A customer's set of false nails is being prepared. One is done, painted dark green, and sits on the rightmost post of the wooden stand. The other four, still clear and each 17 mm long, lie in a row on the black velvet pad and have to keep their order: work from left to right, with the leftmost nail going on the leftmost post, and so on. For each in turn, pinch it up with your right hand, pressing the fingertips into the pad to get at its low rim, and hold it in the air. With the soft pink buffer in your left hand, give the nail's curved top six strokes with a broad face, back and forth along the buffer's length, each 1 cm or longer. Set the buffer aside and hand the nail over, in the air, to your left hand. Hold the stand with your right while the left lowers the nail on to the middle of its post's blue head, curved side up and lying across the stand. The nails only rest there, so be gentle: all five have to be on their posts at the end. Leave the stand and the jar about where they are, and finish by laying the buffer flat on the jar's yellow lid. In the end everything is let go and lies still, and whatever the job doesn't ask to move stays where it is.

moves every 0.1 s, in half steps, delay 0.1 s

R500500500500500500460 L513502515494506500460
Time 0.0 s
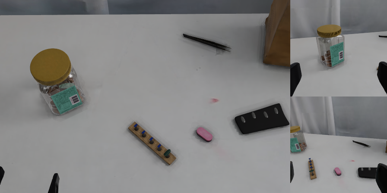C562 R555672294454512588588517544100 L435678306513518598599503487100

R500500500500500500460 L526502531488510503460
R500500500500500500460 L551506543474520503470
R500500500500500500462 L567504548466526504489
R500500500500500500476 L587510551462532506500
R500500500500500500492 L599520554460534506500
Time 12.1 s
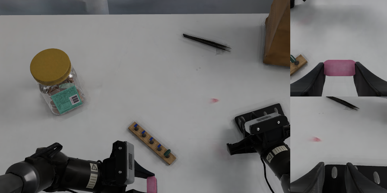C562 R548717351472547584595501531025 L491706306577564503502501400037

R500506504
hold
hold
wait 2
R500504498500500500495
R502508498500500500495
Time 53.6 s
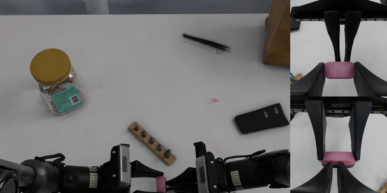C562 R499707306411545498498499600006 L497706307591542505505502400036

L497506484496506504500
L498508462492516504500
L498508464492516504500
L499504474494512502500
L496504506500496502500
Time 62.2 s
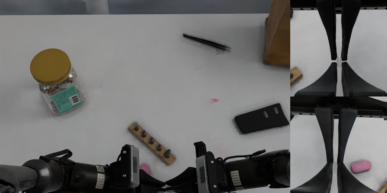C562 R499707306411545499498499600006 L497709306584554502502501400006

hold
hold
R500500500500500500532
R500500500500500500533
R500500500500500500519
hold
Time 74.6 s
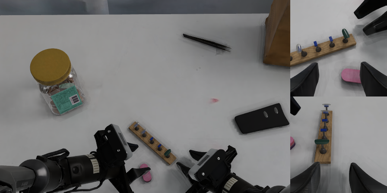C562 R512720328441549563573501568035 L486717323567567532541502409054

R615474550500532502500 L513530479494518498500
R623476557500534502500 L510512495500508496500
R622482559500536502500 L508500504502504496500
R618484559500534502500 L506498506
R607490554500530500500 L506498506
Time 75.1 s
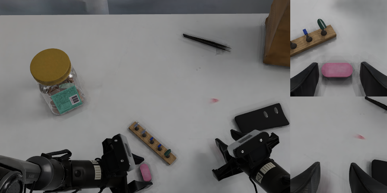C562 R536715339457547577587501549035 L487721319570569522531499405054

R599492552500528500500 L506498506
R587494553502524502500 L504498504
R579496552502522502500 L502500504
R567508544500518502500
R556518539498514500500
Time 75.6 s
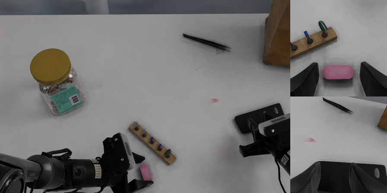C562 R555713350472546585595500531035 L488721319571567522530499405054

R540526532496508500500
R528530526
R515522517
R509512510
R504502508
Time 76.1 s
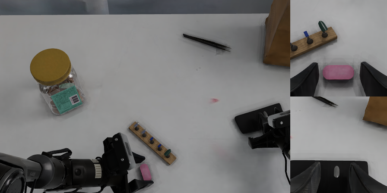C562 R562718354476548585596500527035 L488721319571567521530499405054

R502498508
R502496508
R502496508
R502498506
hold
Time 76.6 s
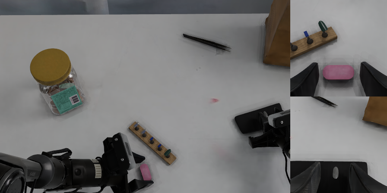C562 R562718355476547585596501527035 L488721319571567522530499405054

hold
hold
hold
R500508500500500500485 L500506502
R502518500500500500485 L498514504
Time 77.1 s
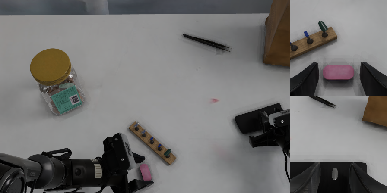C562 R562718355476547585596501527035 L488721319571567522530499405054

R502522500500500500493 L498518502
R502520500 L498516502
R502516500 L500512500
R502514498 L500508500
R502514498 L500504498
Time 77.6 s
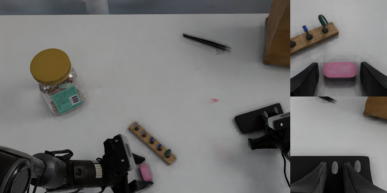C562 R562722355476547585596503526020 L487725320571567522530499405054

R502516494
R502512494
R500510496
R502510494
R502510494
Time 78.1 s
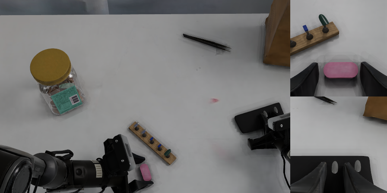C562 R562722355475545586596502526020 L487725320571567522530499405054

R502510494
R502510494496500496500
R502510494496500496500
R502510494
R500510494
R500510496
R500510496
R502508496
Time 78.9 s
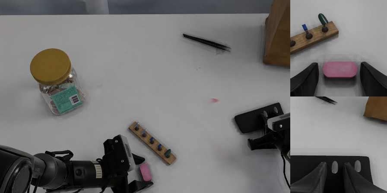C562 R562722355475545586596501527020 L487725320571567522530499405054

R502508496
R502508496
R500506496
R500506496
R500506496
R500504498
R502504498
R500504498
hold
R500502498500500500487 L500500500500500500480
R500502498500500500487 L500500500500500500480
R500502498498500500495 L500500500500500500490
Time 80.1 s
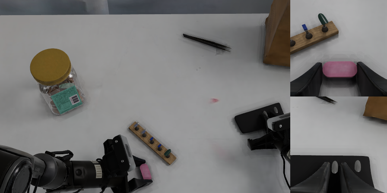C562 R562722355476545586596501527009 L487725320571567522530499405040

hold
hold
hold
R500500500500500500508 L500500500500500500507
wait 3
R498486506504500500500 L500494500
R497472512508500500500 L500490500
R499460512512500499500 L500470496502502496500
R499446510514500501500 L499452490506506492500
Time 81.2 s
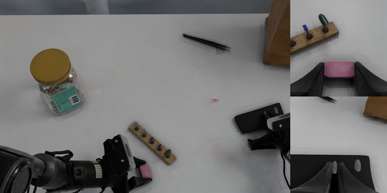C562 R562722355476546585596501526006 L487724320571567522531499405036

R499442510516500501500 L496436470509516483500
R499436514520500503500 L495426452511522477500
R482436507520494503500 L500428438509528473500
R468436496518488505500 L504434430507532474500
R447438479514478507500 L519450441505536476500
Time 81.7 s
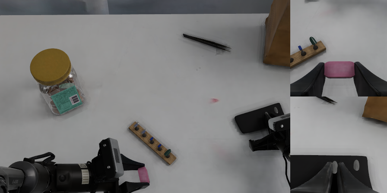C562 R562719353476547585596500527006 L487712313582555517520501402036

R430442468513468509500 L529462454505538480500
R411446455511458511500 L525478475503528488500
R401446446511450513500 L514488491502516496500
R386446432509442514500 L506496496502508500500
R375446423507436514500 L504500498
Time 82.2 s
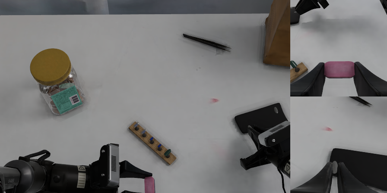C562 R548716342455548575587505549006 L490705306589546503503501400036

R371448419509430514500
R373450417509428514500
R377452419511428511500
R379450423513426511500
R386448430515428509500
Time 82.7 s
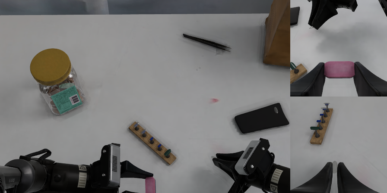C562 R525714323425549544555510583006 L491705306589546502501502400036

R392450434517430509500
R405454443516436507500
R413456451516442507500
R424462460514450507500
R432466468512456507500
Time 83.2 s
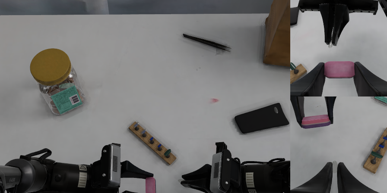C562 R508711311413548513517504598006 L491705306589546502501502400036

R455470481509470510500
R471472490507484510500
R482472495505492512500
R486470499503494512500
R486470501503494512500
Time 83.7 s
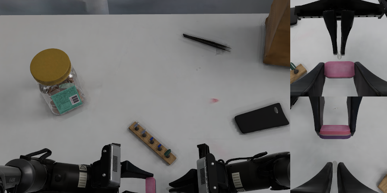C562 R501711307413549500500500600006 L491705306589546502501502400036

R486468499503494512500
R486472497503494512500
R490478497500496508500
R494484498
R498490500
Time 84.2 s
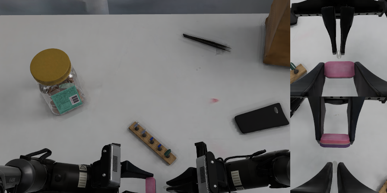C562 R500708307411546499498500600006 L491705306589546502501502400036

R500494500
R500496500
hold
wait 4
L512500501
L524500503
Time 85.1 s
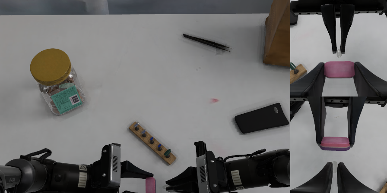C562 R499707307411545498498500600006 L491705306589546501501502400036

L528502504
L525504509
L515506509
L507508510
L503508510
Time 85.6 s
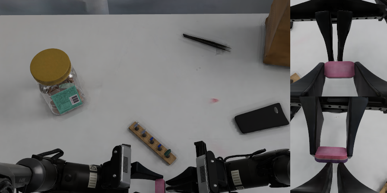C562 R499707307411545498498500600006 L496706305589545500499501400036

L500506508
L498504508
L498502508
L498504508
L498504508
L498502506
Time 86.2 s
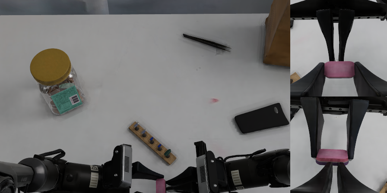C562 R499707307411545498498500600006 L496706306589546500500501400036

L498502504
hold
hold
hold
L502502500
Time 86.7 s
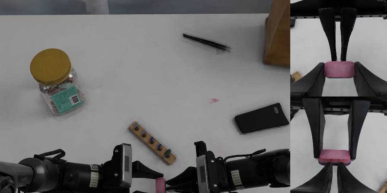C562 R499707307411545498498500600006 L496707306589546501501501400036

L502504500
L501504510500494500500
L499502520502490498500
L499502516502490498500
L499502510
L499502482494506500500
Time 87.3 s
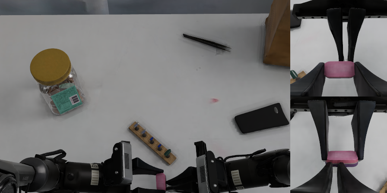C562 R500707307411545498498500600006 L496707309589545506505503400036

L500504456490518501500
L500504458490516501500
L500502468492512500500
L498500502500498500500
L498500528504486500500
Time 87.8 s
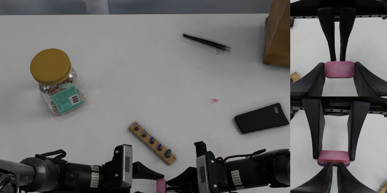C562 R500707306411545498498500600006 L496707306589545501500500400036

L497500524504488500500
L499502516502492500500
L499502484496506500500
L500502458492518500500
L500502460492516500500
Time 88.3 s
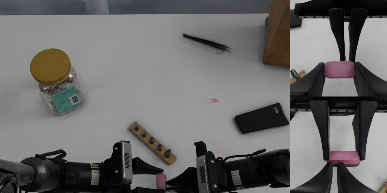C562 R500707306411545498498500600006 L496707308589545505505502400036

L500500470494512500500
L498500502500498500500
L498500528506486500500
L497500524506488500500
L497500516502492500500
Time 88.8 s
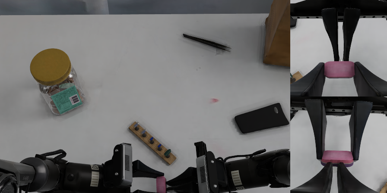C562 R500707306411545498498500600006 L497707308589545504504502400036

L499502482496506500500
L500502456490518501500
L500502460492516500500
L500500470492512500500
L498500502500498500500
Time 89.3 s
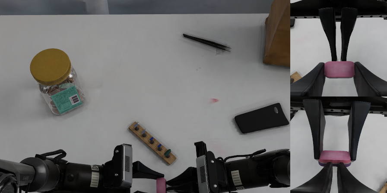C562 R500707306411545498498500600006 L497707306589545501501500400036

L498500528506486500500
L497500524506488500500
L497500516502492500500
L480500509500492502500
L460498508498490504500
